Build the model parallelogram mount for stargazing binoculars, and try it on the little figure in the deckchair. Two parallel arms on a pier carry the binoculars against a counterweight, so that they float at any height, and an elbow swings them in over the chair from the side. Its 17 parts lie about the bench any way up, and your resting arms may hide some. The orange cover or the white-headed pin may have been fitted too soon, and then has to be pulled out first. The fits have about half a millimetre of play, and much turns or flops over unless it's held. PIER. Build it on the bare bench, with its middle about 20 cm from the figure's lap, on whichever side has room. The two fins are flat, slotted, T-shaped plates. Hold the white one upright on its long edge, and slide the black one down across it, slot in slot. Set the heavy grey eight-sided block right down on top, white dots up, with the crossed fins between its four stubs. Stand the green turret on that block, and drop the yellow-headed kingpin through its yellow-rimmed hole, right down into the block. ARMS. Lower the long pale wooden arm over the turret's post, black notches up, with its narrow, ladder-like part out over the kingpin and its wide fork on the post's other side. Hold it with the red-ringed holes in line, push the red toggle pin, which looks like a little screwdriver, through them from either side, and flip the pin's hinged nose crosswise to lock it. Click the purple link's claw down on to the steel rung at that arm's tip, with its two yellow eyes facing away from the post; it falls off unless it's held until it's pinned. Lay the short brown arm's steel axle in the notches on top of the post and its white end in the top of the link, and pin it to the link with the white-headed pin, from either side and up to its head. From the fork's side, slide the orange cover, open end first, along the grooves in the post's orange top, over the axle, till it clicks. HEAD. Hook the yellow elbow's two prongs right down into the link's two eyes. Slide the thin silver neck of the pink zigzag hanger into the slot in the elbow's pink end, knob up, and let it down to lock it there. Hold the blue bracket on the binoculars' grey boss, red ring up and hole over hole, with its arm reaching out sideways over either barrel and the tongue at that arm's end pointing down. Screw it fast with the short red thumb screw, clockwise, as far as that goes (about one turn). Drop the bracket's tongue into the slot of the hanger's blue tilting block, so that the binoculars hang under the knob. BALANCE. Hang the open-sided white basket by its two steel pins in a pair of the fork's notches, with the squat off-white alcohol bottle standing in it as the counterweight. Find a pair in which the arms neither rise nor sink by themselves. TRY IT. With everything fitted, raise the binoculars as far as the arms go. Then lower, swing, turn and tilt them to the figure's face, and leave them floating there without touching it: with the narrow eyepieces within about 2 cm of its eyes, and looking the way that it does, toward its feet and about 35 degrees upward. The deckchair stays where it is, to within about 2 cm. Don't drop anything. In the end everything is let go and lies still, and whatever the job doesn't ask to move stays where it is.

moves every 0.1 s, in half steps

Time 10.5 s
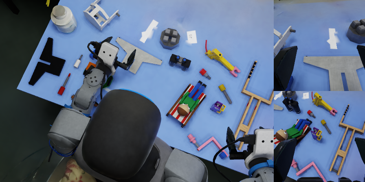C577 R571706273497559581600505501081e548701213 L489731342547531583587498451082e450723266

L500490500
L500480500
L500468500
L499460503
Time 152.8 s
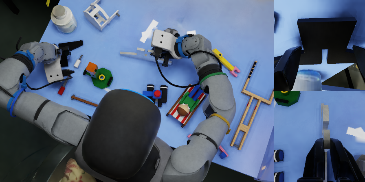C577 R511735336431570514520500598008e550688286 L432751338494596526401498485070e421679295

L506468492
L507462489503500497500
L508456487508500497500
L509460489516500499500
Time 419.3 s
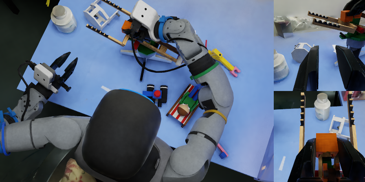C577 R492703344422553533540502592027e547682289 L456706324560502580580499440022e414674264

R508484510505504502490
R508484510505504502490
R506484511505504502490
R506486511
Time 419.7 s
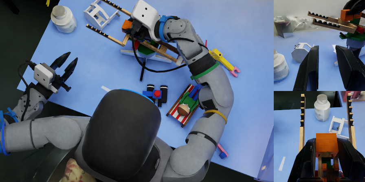C577 R492702344421552534540501592027e548682289 L456706324560502580580499440022e414674264

R505488509
R503494503
hold
hold
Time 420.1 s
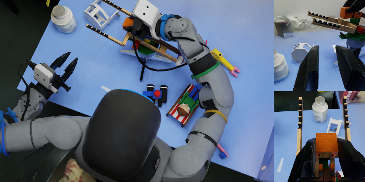C577 R493701345422551535541500591027e548681289 L456706324560502580580499440022e414674264

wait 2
R504500499
R507500496502500499490
R509498495
R508500493503498501490
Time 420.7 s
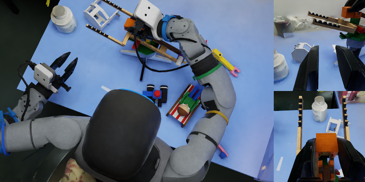C577 R494701345422551536541499591027e549681288 L456706324560502580580499440022e414674264

R505500496
hold
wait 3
R501500497
R504502494
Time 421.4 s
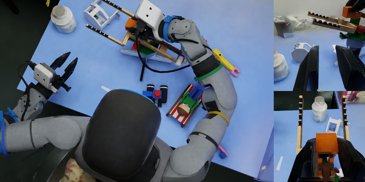C577 R495701344421550536541499591027e550682288 L456706324560502580580499440022e414674264

R506502494
R504500494499500503490
R505500496
R508500497
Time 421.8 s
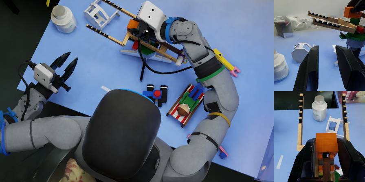C577 R496701344421550536541499591027e551682287 L456706324560502580580499440022e414674264

R507500496
R507500496
R507500496
R505500496
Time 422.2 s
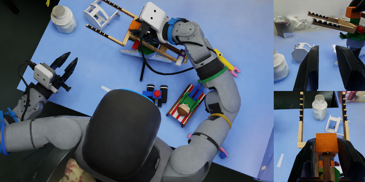C577 R497701343421550536541499591027e552682286 L456706324560502580580499440022e414674264

R505500496
R507500496
R507500496
R507500496
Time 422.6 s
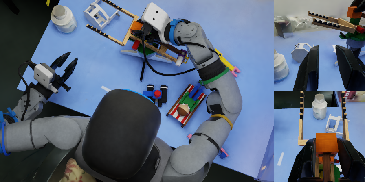C577 R498701343421550536541499591027e553683286 L456706324560502580580499440022e414674264

R507500496
R507500496
R507500496
R507500496
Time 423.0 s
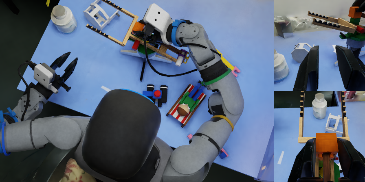C577 R500701342421550536541499591027e554683285 L456706324560502580580499440022e414674264

R508500497
R505500496
R505500496
R505500496
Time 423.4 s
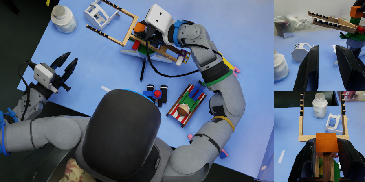C577 R501701341421550536541499591027e554683284 L456706324560502580580499440022e414674264

R506500498
R504500499
hold
hold
hold
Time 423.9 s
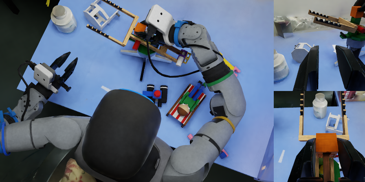C577 R501701341421549536541499591027e555683284 L456706324560502580580499440022e414674264

hold
hold
R503502501499500498514
R503502501499500498509
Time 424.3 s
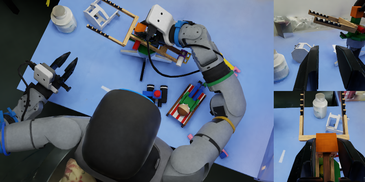C577 R501701341421550536541499591031e555683284 L456706324560502580580499440022e414674264

R503502501499500498507
hold
hold
hold
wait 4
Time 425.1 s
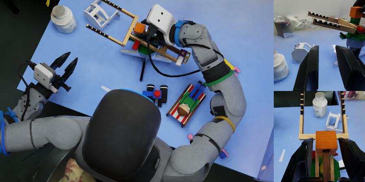C577 R501701341421550536541500591035e555682284 L456706324560502580580499440022e414674264

R505494496
R514490493
R523484488
R527480486
R531484479499506504500
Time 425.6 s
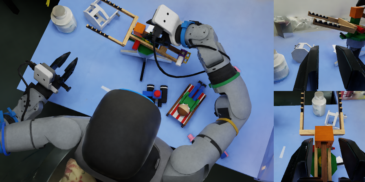C577 R506699340422551536541498591035e558681281 L456706324560502580580499440022e414674264

R535488471498510505500
R541498454497524510500
R544504443498536511500
R544510430496546514500
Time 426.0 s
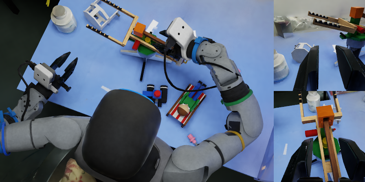C577 R514701332427548548557503582035e565685271 L456706324560502580580499440022e414674264

R539506429498548513500
R541508429498552513500
R544510430500554513500
R546512438501554515500
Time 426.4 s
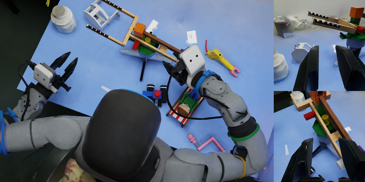C577 R523705320443545568580511559035e569692252 L456706324560502580580499440022e414674264

R547514446501554515500
R550518462501556515500
R554524471500556513500e480514418
R559530486500558513500e474518437
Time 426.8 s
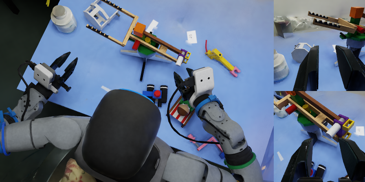C577 R532709313465542584594519529035e566697236 L456706324560502580580499440022e414674264

R562538496498558511500
R563546510496558512500
R562556515494558513500
R569570527492562513500
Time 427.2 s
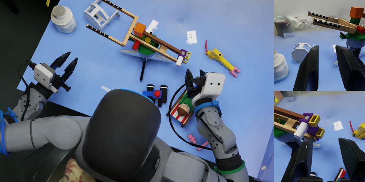C577 R542716316493540591596528495035e560704233 L456706324560502580580499440022e414674264

R573578534490564514500
R572580539489562512500
R569576535489558512500
R556566527489548510500
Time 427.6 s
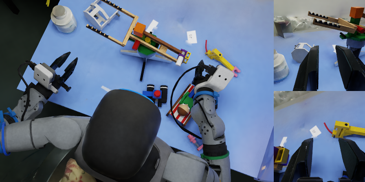C577 R554726324522543587585536461035e552713240 L456706324560502580580499440022e414674264

R547558520490540508500
R531544510491526503500
R521534506494518502500
R508520499496508499500
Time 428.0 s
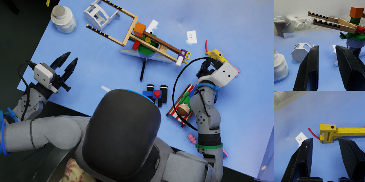C577 R561732327535547581576537446035e549715245 L456706324560502580580499440022e414674264

R499512496
R494506496
R492506496
R492506496
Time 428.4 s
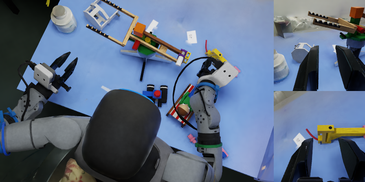C577 R561733327536547580575536445035e548716246 L456706324560502580580499440022e414674264

R492506494
R492504496
R495502498
hold
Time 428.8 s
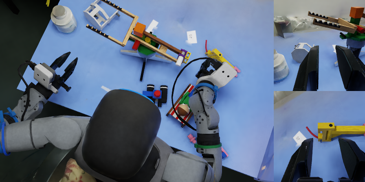C577 R560733327536548580576536445035e548716245 L456706324560502580580499440022e414674264

hold
hold
R504504507500500500513
R509510514500502500513
R517518526503502501508
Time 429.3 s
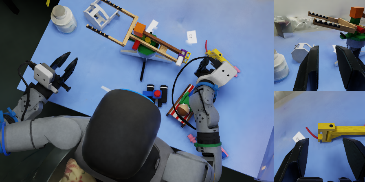C577 R561734328536548580575536445047e548716247 L456706324560502580580499440022e414674264

R522522533
R524522534
R522522533
R518518528
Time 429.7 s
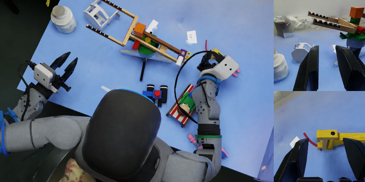C577 R564738334536547581575537445048e548715251 L456706324560502580580499440022e414674264

R517516524
R512510517
R511506513
R507502508
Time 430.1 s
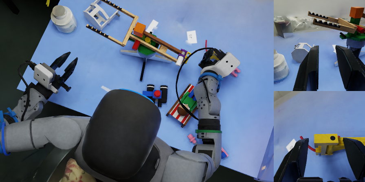C577 R566740336536548580575536445048e548715254 L456706324560502580580499440022e414674264

R504498507
R504496505
R502494506
R502494506
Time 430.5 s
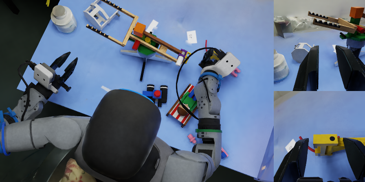C577 R566741337536548580575536445048e548715255 L456706324560502580580499440022e414674264

R501494504
R503496503
hold
hold
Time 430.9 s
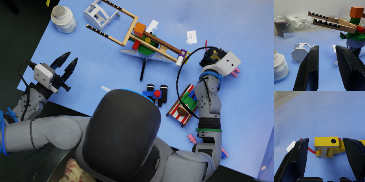C577 R566740337536547581575537445048e548715255 L456706324560502580580499440022e414674264

hold
hold
R500500500500502500460
R500500500500502500460
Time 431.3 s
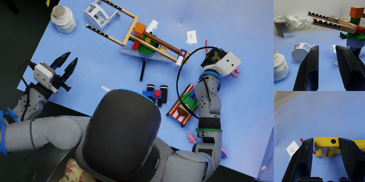C577 R566740337536547581575537445033e548715255 L456706324560502580580499440022e414674264

R500500500500500500465
R500500500499500498469
R500500500499500498469
R500500500499500498469
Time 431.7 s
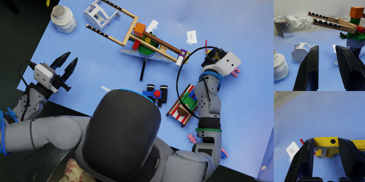C577 R566740337537547580575536445031e548715255 L456706324560502580580499440022e414674264

hold
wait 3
R499490498
R499480498
R498468501
